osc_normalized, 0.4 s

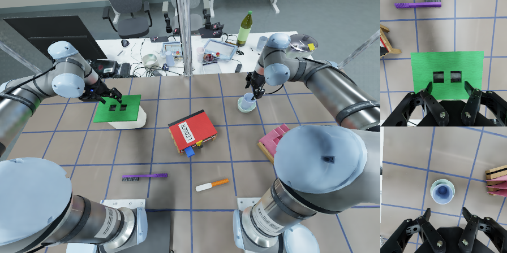R 676 -367 171, 0 0 -100, -98 -21 0, 87. L 616 417 222, 0 0 -100, 0 100 0, 88. Camera 181 -34 810, 42 3 -91, -2 -100 -5

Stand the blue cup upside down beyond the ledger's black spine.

[0.023, -0.044, -0.059, 0.000, 0.005, -0.080, -1.00, 0.000, 0.000, 0.000, 0.000, 0.000, 0.000, -1.00]
